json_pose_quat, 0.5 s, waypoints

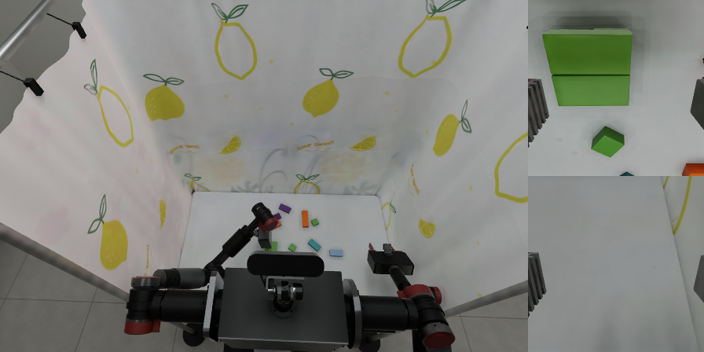R 309 -415 153, 77 -2 -63, -2 -100 1, 70. L 358 48 84, 0 -12 -99, 100 2 0, 70. Camera -142 24 1337, 56 4 -83, 4 -100 -2
{"right": {"position": [0.309, -0.415, 0.153], "rotation": [0.010, 0.904, -0.005, 0.427], "gripper": 0.070}, "left": {"position": [0.358, 0.048, 0.084], "rotation": [0.043, 0.698, 0.713, -0.044], "gripper": 0.070}}

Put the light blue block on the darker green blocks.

{"left": {"position": [0.452, 0.167, 0.162], "rotation": [0.045, 0.702, 0.709, -0.042]}}
